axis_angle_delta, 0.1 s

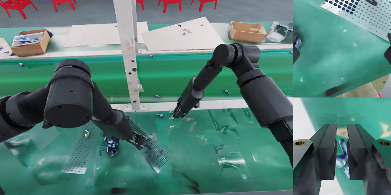R 634 -173 37, 4 19 -98, -98 21 0, 9. L 472 24 98, -4 -19 -98, -29 -94 19, 76. Base. Camera 308 -45 613, 58 1 -81, 1 -100 -1

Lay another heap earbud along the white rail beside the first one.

right position: 0.0 0.0 0.0; rotation: -0.82 0.23 -0.53 0.1; gripper: 0.1
left position: 0.2 0.3 -0.2; rotation: 0.38 -0.24 -0.89 1.0; gripper: 7.8
base: 0.0 0.0 0.0
